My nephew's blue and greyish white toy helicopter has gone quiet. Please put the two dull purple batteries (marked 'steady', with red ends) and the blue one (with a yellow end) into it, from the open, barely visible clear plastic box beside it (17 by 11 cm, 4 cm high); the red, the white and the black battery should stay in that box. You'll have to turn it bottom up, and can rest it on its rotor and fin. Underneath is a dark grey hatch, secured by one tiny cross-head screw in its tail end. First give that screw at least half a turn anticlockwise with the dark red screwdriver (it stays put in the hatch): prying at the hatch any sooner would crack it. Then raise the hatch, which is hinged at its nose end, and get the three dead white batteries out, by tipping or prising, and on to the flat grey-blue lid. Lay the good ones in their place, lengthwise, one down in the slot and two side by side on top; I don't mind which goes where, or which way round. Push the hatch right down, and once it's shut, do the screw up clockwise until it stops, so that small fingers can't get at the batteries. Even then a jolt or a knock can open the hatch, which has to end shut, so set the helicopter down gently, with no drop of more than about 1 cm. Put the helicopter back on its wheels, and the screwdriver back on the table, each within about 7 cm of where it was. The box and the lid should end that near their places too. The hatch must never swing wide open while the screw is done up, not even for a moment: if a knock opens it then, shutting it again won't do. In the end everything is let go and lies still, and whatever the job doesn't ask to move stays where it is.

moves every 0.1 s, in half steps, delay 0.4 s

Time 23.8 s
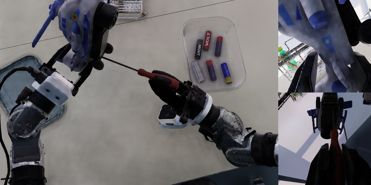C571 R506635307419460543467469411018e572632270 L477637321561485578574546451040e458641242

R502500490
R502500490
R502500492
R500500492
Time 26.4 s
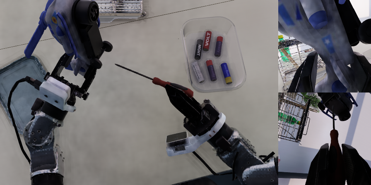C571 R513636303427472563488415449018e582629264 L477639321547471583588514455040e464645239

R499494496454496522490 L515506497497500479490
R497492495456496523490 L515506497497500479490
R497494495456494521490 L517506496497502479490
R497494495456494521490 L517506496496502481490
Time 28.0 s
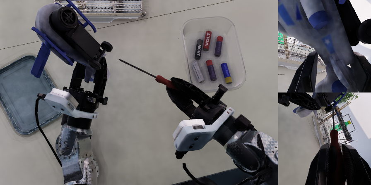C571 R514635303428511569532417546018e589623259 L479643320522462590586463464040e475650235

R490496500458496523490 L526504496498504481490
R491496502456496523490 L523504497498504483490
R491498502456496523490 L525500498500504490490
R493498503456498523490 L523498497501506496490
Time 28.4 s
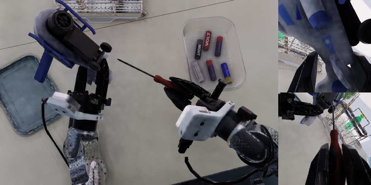C571 R513635303425520564539436566018e589623258 L480644319515461591581452466040e478651234

R493498503458498523490 L523498497502506500490
R495498503458496521490 L523496497502506502490
R495498503458496521490 L523496497502508502490
R495496505456498523490 L523496497502508502490
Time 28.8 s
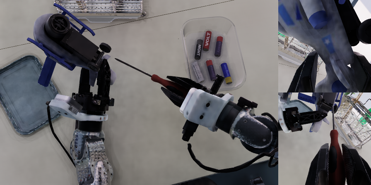C571 R511636303422526557544459580018e588624259 L480645319510462592576444468040e481651233

R493496503456498523490 L521498499502506502490
R495498505456498523490 L515500499
R496496501472498516490 L508500500
R498492502485498511490
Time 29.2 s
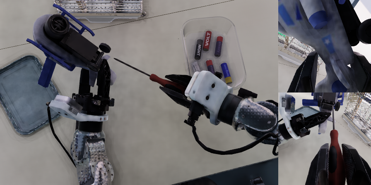C571 R511637303418530548546485587018e587625260 L480645319510462592576443468040e481651233

R498490500497498505490
R498490502
R498488502
R498490502
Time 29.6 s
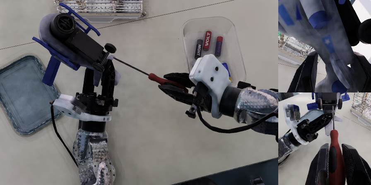C571 R510638304415533541546508588018e586626261 L483645319512461591576444466040e481651233

R498492502
R498494502
R498496500
hold
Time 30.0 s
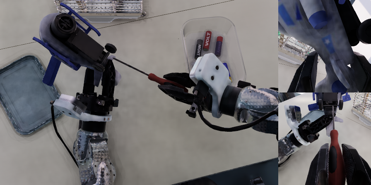C571 R510637304414532541546510588018e586626261 L483645319512461591576444466040e481651233

hold
hold
hold
R494508499498500500490
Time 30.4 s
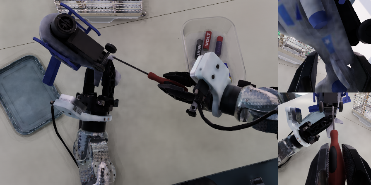C571 R510637304414531541545510589018e586626261 L483645319512461591576444466040e481651233

R488514497496498499490
R486520497
R492518500
R493516503
R490512506
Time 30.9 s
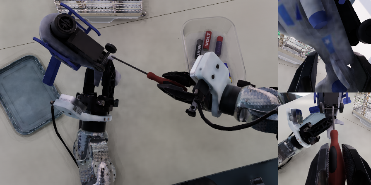C571 R509637303414530540545511589018e586627261 L483645319512461591576444466040e481651233

R490510506
R492510506
R493510505
R493510505
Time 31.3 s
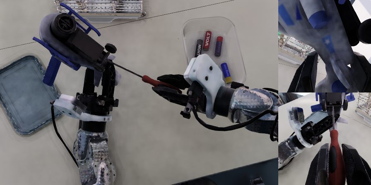C571 R507639303413531539544513589018e584628262 L483645319512461591576444466040e481651233

R495508503
R497508503
R500506502
R500506500
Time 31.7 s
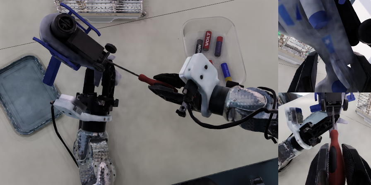C571 R505639304413531539544513589018e583629263 L483645319512461591576444466040e481651233

R500506500
R500506500
R500506500
R502506498
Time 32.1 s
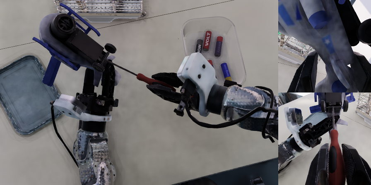C571 R505640304413531539544512589018e582629263 L482645319512462592576444467040e481651233

R502506498
R502506498
R502506500
R502504500
R502504500
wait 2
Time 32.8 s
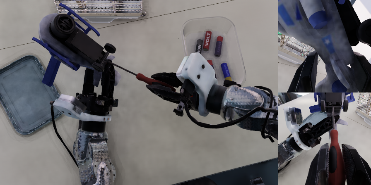C571 R505640305413531539544512589018e582629264 L482645319512462592576444467040e481651233

hold
hold
R498496502497500495490
R495494503496502491490
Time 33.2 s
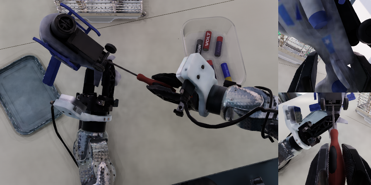C571 R505640304414532539544512589018e582629264 L483645319512462591576444466040e481651233

R495494503497502493490
R496496501
R491494502
R489492504
R489490504
R491488502
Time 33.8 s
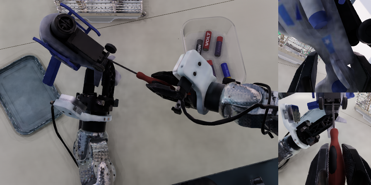C571 R505640305415536539545511588018e581628266 L483645319512462592576444466040e481651233

R494482501
R494476501
R496464501
R497452503
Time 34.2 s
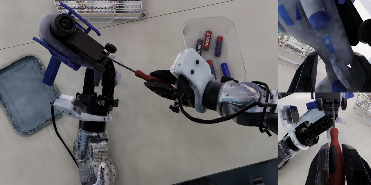C571 R504640306416537539546511588018e581628267 L483645319512461591576444466040e481651233

R497436505 L498504502
R494424507505498507490 L498506500
R484422509503498507490 L498506500
R476428513501498506490 L498506500
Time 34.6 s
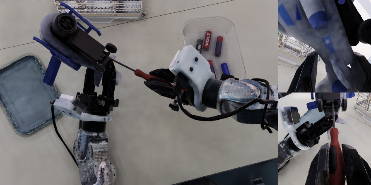C571 R504638306416539539546511588018e580627269 L483644319513460591576445465040e481651233

R469440518501500506490 L498504500
R467452519501500506490 L500504500
R470466516501500506490
R475474513
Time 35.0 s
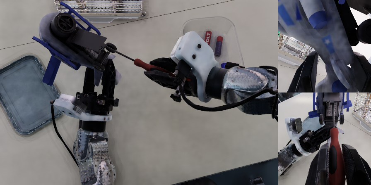C571 R503629307416539539546510589018e579622273 L483644319512460591576445466040e481651233

R484480507
R489482504
R493484503
R491482502503500507490
